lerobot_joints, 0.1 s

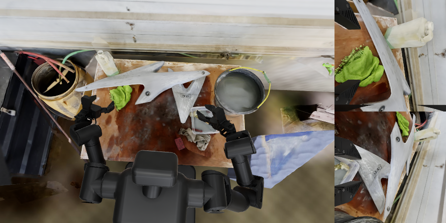R joints 13 -39 -21 -146 -32 72 32, 426 -232 162, 60 48 -64, 65 -76 3, 52. L joints 1 11 22 -132 -28 67 -62, 476 353 111, 76 -19 -61, -25 -97 0, 108. Camera 61 -46 1273, 29 1 -96, 7 -100 1
{"right_j1.pos": 12.6, "right_j2.pos": -39.4, "right_j3.pos": -20.9, "right_j4.pos": -146.4, "right_j5.pos": -32.3, "right_j6.pos": 71.7, "right_j7.pos": 32.0, "right_grip.pos": 48, "left_j1.pos": 0.9, "left_j2.pos": 11.0, "left_j3.pos": 22.3, "left_j4.pos": -131.8, "left_j5.pos": -27.5, "left_j6.pos": 67.4, "left_j7.pos": -61.7, "left_grip.pos": 100}

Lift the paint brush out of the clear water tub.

{"right_j1.pos": 15.2, "right_j2.pos": -52.8, "right_j3.pos": -19.4, "right_j4.pos": -140.0, "right_j5.pos": -32.1, "right_j6.pos": 65.7, "right_j7.pos": 41.3, "right_grip.pos": 38, "left_j1.pos": 0.9, "left_j2.pos": 11.0, "left_j3.pos": 22.3, "left_j4.pos": -131.8, "left_j5.pos": -27.5, "left_j6.pos": 67.4, "left_j7.pos": -61.7, "left_grip.pos": 100}
